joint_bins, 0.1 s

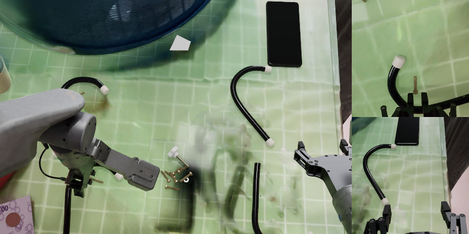R joints -10 16 1 -126 25 60 -8, 462 -223 115, 81 11 -58, 12 -99 -2, 70. L joints -100 39 127 -94 -27 29 -53, 408 212 30, -1 0 -100, -98 22 1, 11. Camera 148 25 965, 39 2 -92, 6 -100 0

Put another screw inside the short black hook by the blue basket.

128 128 128 128 128 128 128 255 129 119 122 126 121 141 129 40
